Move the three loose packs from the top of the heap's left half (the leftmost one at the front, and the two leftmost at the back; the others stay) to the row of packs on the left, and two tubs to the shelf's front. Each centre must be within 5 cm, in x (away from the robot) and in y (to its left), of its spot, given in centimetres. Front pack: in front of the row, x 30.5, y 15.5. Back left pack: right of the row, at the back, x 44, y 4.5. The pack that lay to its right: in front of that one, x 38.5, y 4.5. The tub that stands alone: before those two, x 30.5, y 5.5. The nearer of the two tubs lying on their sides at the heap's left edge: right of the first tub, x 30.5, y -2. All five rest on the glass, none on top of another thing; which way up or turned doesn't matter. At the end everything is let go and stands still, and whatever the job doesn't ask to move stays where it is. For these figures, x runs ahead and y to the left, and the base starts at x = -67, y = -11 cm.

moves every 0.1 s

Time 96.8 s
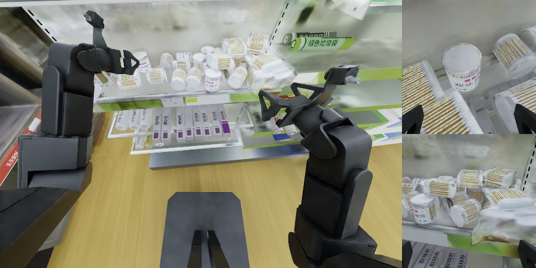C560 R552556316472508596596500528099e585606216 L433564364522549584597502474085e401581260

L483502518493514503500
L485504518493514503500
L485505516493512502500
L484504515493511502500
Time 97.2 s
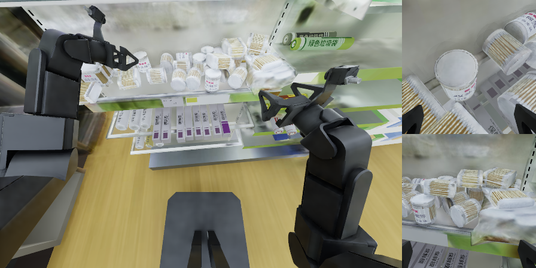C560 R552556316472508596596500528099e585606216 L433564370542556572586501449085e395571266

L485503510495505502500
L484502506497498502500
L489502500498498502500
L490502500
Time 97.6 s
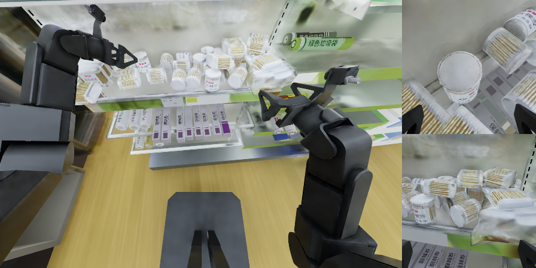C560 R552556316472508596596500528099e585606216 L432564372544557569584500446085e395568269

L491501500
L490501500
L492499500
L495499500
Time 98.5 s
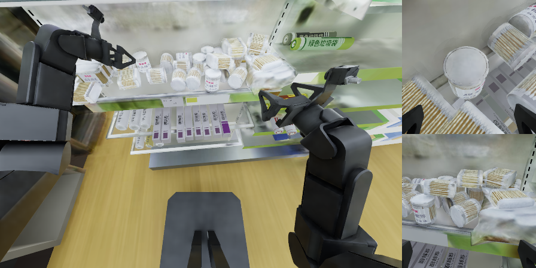C560 R552556316472508596596500528099e585606216 L429565372542559569585501447085e394567269

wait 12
L508503507501501499500
L515508514
L521513520499501498500
L528515521499503497500
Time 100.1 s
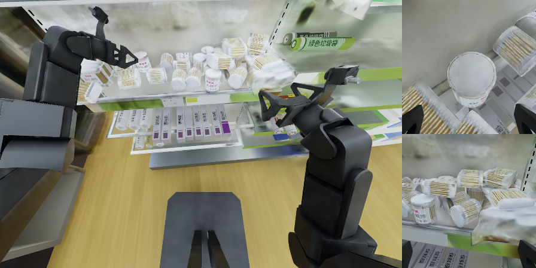C560 R552556316472508596596500528099e585606216 L431567377542558570585501448085e396567272

L526516521499502498500
L519515519
L514510512
L514508511
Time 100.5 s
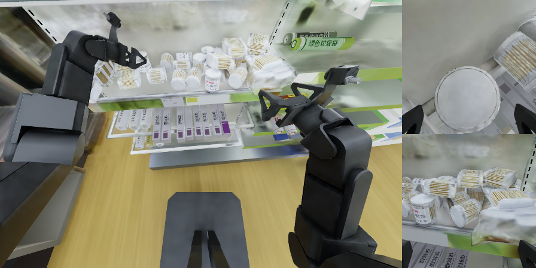C560 R552556316472508596596500528099e585606216 L435571382542558569585500448085e400567276

L514507511
L516507512
L516507510
L510505506
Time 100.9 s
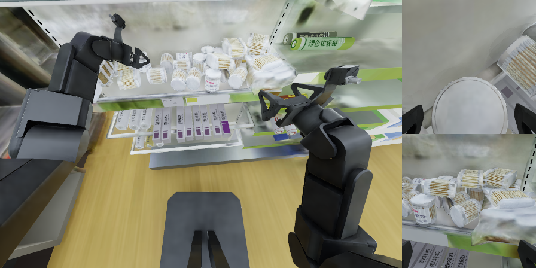C560 R552556316472508596596500528099e585606216 L437573386543558569585500448085e402566279

L505503502
L502501501
L499500501500500500500
L499499501
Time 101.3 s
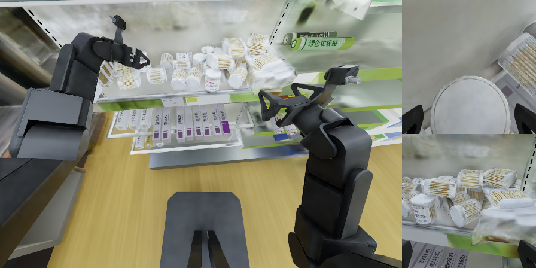C560 R552556316472508596596500528099e585606216 L437574386543558569585500447085e402566279

L501498501
L501498501
L501498501
L501498501
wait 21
L500499500500499500460
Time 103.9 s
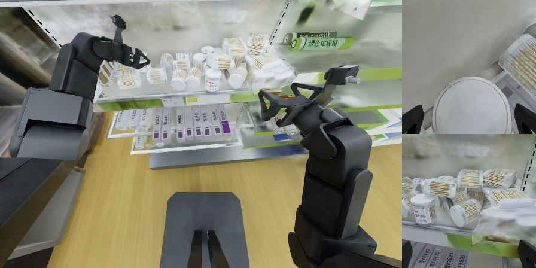C560 R552556316472508596596500528099e585606216 L437574386543558569585500447078e402566279

L500499500500499500460
L501499499500500500460
L501499499500501500460
L501499499500500500460
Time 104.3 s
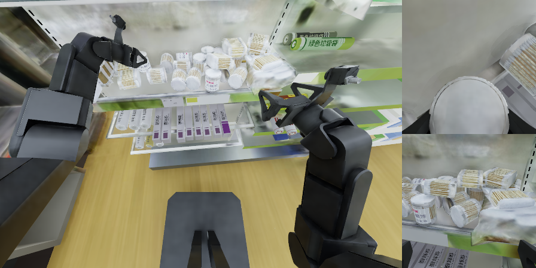C560 R552556316472508596596500528099e585606216 L437574386542558569585500447056e402566279

L501499500500500500460
hold
hold
L499487498502500498490
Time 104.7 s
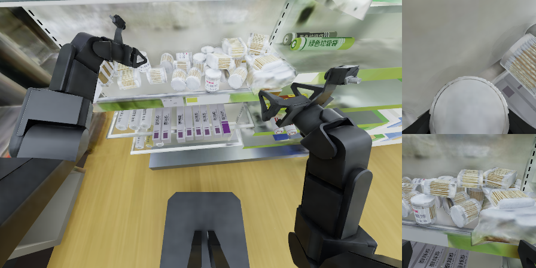C560 R552556316472508596596500528099e585606216 L436574386542558569585500448056e402566279

L498476497505500497490
L500463495509500495490
L497457494510500495490
L488466482510500496490
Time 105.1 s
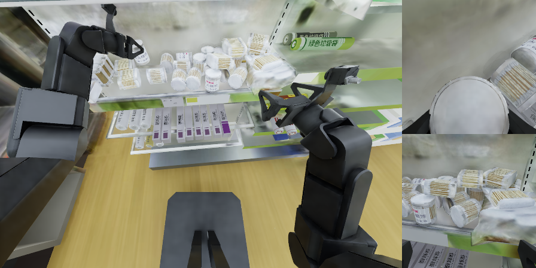C560 R552556316472508596596500528099e585606216 L437561385547548574585500447056e401566277

L481478472509499496490
L481490470507498497490
L483493469506499498490
L485490467507500497490
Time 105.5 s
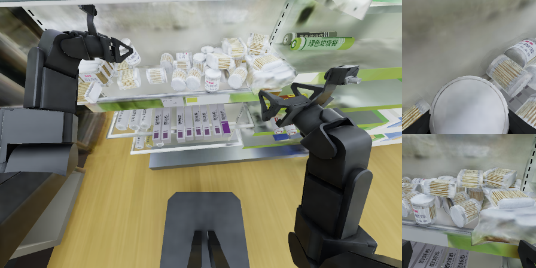C560 R552556316472508596596500528099e585606216 L431558374548539578586499448056e395571267

L480493463507500498490
L485495474504500499490
L487495475503499500490
L487493470504500499490
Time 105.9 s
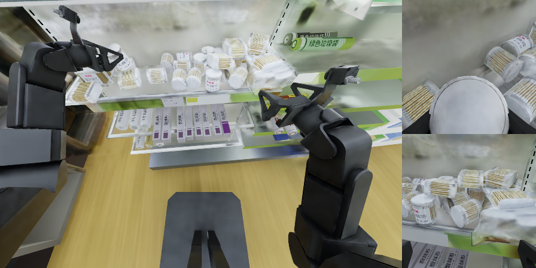C560 R552556316472508596596500528099e585606216 L425558364549533581586499449056e391574256

L482493462504500500490
L485498474
L488495476
L487495470
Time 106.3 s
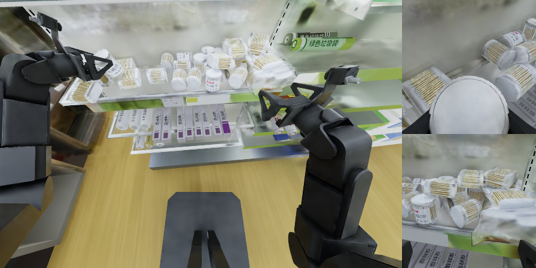C560 R552556316472508596596500528099e585606216 L420558353549532581586498449056e387574245

L481497463500499502490
L487498475
L494506484494501506490
L496516487489501508490
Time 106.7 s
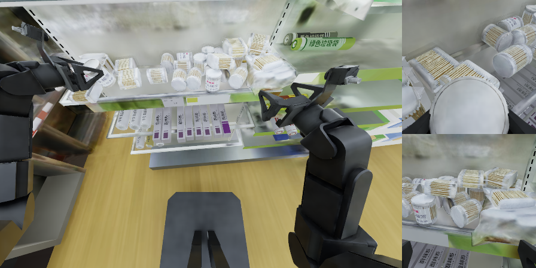C560 R552556316472508596596500528099e585606216 L415561345547536580586499450056e384573236

L495512490492500506490e493490493
L501515493492501505490
L504516497491501505490
L504514499492501505490
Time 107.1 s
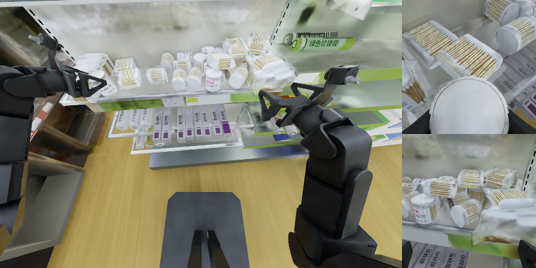C560 R552556316472508596596500528099e585606216 L414569342543552574586499450056e382571235

L500508500495501504490
L498503502497500503490
L496503502498500503490
L496505502498500502490
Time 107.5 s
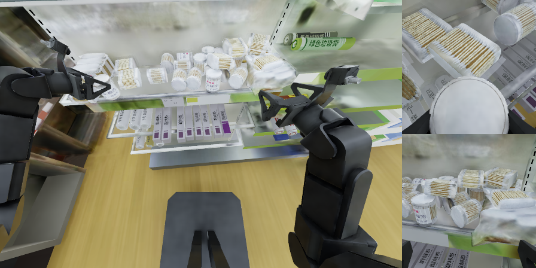C560 R552556316472508596596500528099e585606216 L415572342543556571586499449056e381570236

L495506502498499502490
L495506503498499502490
L496505503
L496503502
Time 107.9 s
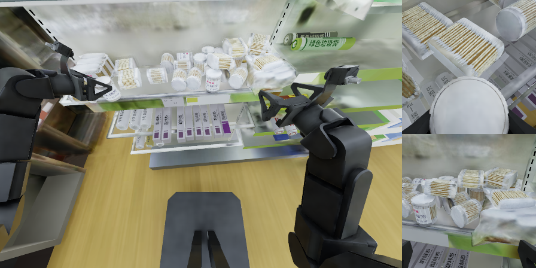C560 R552556316472508596596500528099e585606216 L415574342542558570586499449056e381570236

L496503502
L496504501
L496503501
L496504501
L496503501
L497503501
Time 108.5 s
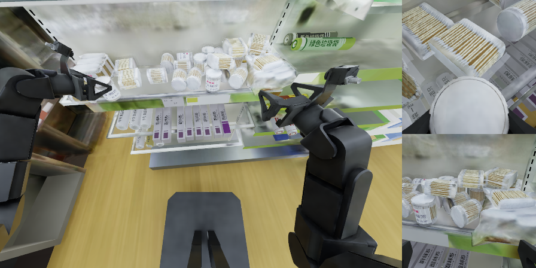C560 R552556316472508596596500528099e585606216 L414574343542557570586500449056e381570236

L497503501
L497503500
L498502500
hold
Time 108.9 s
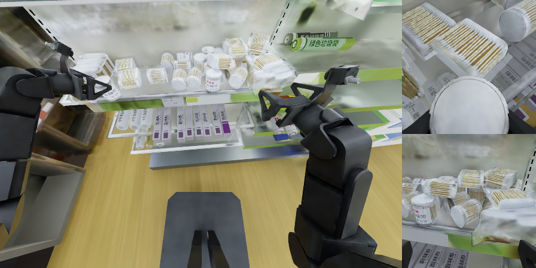C560 R552556316472508596596500528099e585606216 L414574343542558570586500449056e381569236

hold
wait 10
L500500499499500501525
L500500499499500501525
L501499500500500500523
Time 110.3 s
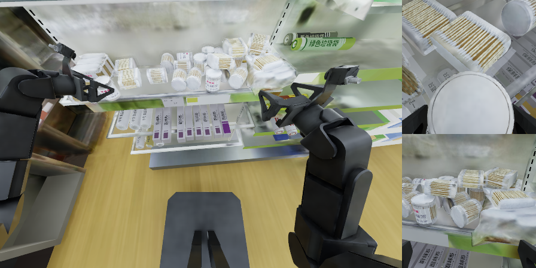C560 R552556316472508596596500528099e585606216 L413576343540560569586500449074e381569237

L502493500502500499505
L502493500
L503495499
L502495499
L500484496504501498500
L499473492507502497500
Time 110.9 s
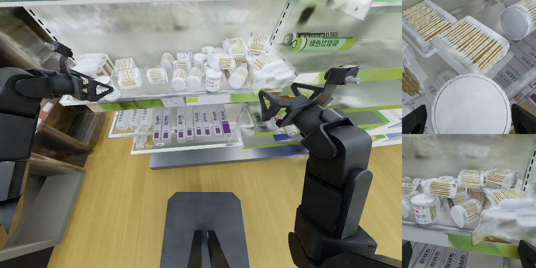C560 R552556316472508596596500528099e585606216 L413574343541558570586499450079e381569236

L500464492508504496500
L503461493509506496500
L513471504508512497500
L523482513506517497500
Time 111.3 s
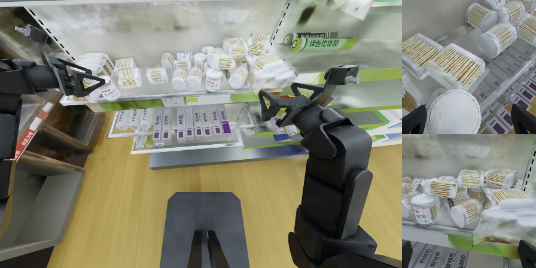C560 R552556316472508596596500528099e585606216 L418562340555547569578501437079e379566237

L522490523503516496500
L522495524501516495500
L523500524501517496500
L524502525501517496500
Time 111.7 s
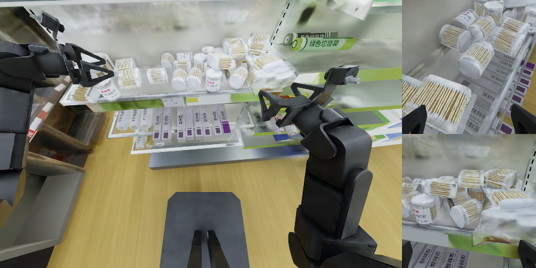C560 R552556316472508596596500528099e585606216 L427559347572543554559503419079e382563251

L520506525499516497500
L517508526498516498500
L513511527497517499500
L511514527496516501500
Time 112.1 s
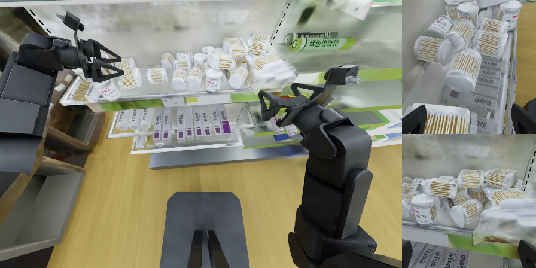C560 R552556316472508596596500528099e585606216 L433562353584544533535504406079e387556269

L509516528495514502500
L510500525494513503500
L506495519495506502500
Re502508530 L499497510498501504500
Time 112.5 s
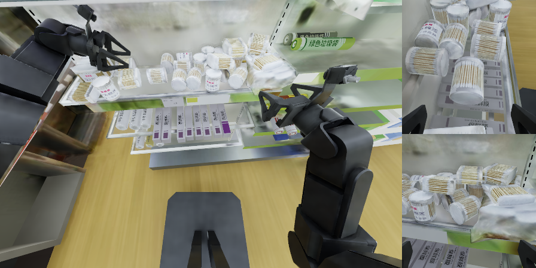C560 R553556316473511596596501527099e585606218 L438559361587546518520500402079e393541285

R499495500503500500500e502510531 L498507503e506512505
R498504498503499499500e501512523 L496518500500501502500e506521503
R498513498e499514518 L501516501e506520504
R498512498e498514516 L503519501e505518504
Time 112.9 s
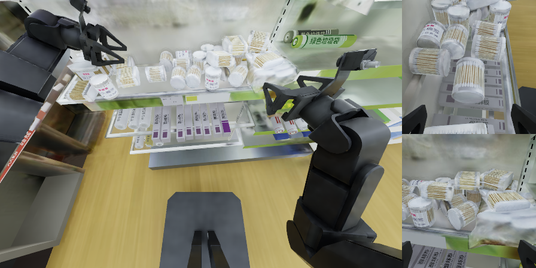C560 R553551316473510596596500527099e586606224 L436557361586547517520500402079e394539286

R498510498e499514514 L502522501e505519503
R498511498e499514510 L502520501e505519503
R499509499e498512498 L502525502e508528502
R499507499e499510521 L509509505500503502500e511508512
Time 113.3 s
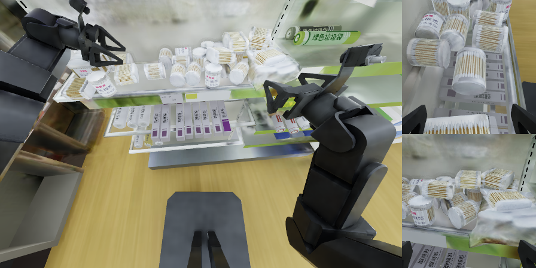C560 R550549319472509596596500528099e584605228 L432557362585549518520501402079e392539287

R499505499e500509521 L515507506499503499500
R499504499e500510521 L510509504499503502500
R499503499e500512522 L505502505
R498498499505499500500e499513508 L501515504e503515502
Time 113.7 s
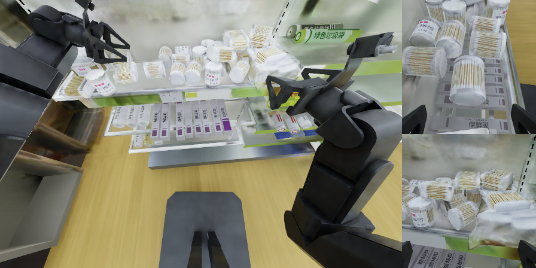C560 R550545319472510596596500528099e584605232 L436555363586548515517501401079e394537290

R498509497e500511522 L507511505499502503500e506502509
R499513498e500512520 L506510505499502503500e506501509
R498511498e500512517 L501509505e504507506
R498513498e499513510 L497518503e503519501
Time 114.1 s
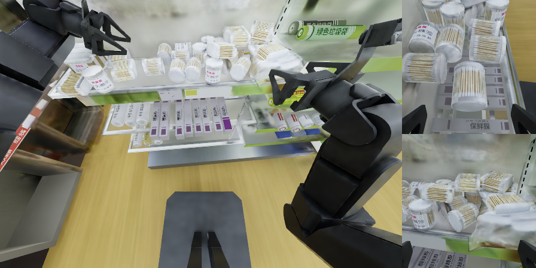C560 R550542322473509596596500527099e584604239 L438551367585551512514501401079e395532295

R498513498e499513507 L497525501e503522500
R499511498e498512497 L499528501e503527499
R500512498e499509499 L505523502498500501500
R499501499504499501500e500507499 L511519504499500504500e506513504
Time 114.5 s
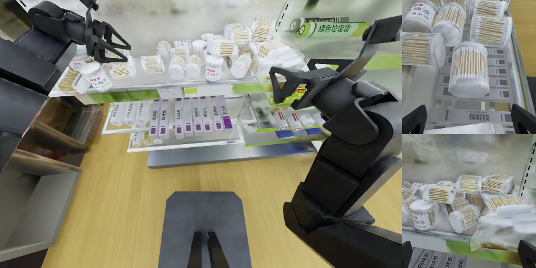C560 R550540321472507596596499528099e584603239 L436556367583554513516500401079e395535294

R500511498e500506495 L512507504
R501504500e500504503 L508504501
Re500504505 L506500501
Re500504505 L506501501
Re500504505 L506501501
Re500504505 L506501501
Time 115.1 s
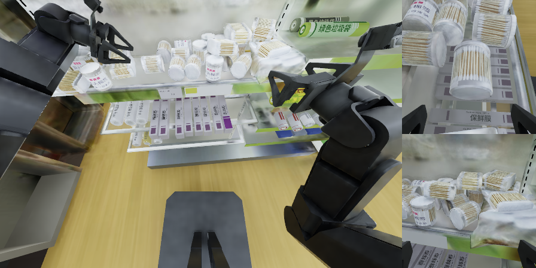C560 R550542321472507596596499528099e584604237 L438557368583555514516500401079e395536295

Re500504505 L506501501
Re500504505 L504501500
Re500504505 L502501500
Re500504505
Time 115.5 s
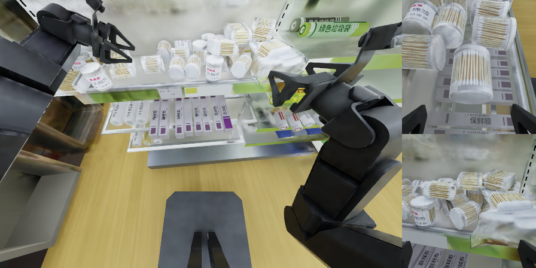C560 R550542321472507596596499528099e584604237 L439557368583554513516500401079e396536295

Re500504505
Re500504505
Re500504505
Re500504505
Re501503505
Re501503505
Re501503505
Re501503505
Re501503505 L500502500
Re501503505 L500502500
Re501503505 L500502500
Re501503505
Re501503505 L500502500
Re501503505 L500502500
Re501503505
L508507501501502500500
L516512501503502500500
L523515502503503499500
L524512501503503497500e512522502
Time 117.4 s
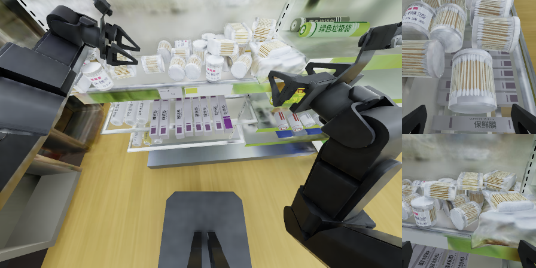C560 R550541321472507596596499529099e584604237 L444558369583554514514505401079e399542296

L517513500500502498500e508514502
L513516499
L511519499
L515521499
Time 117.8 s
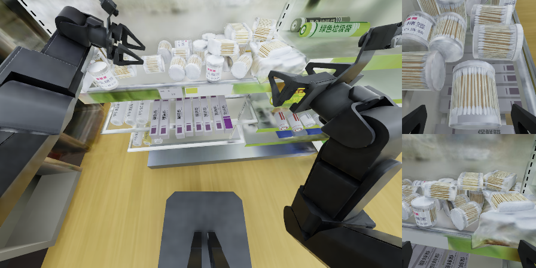C560 R550541321472507596596499529099e584604237 L447558369584553515513508401079e401545297

L513521498497502500500
L512522497497501499500
L511524497496501499500e502507499
L513526496495501500500e501506499
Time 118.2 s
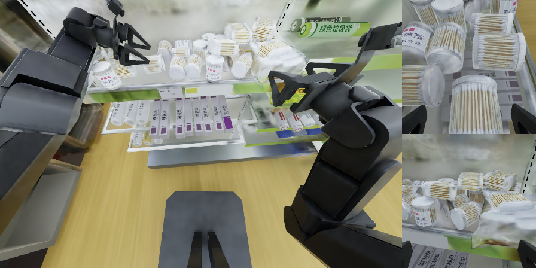C560 R550541321472507596596499529099e584604237 L453559370585551515511510401079e403546297

L504528497494500502500
L501525497495499501500
L501525498495499501500
L501524497495499500500
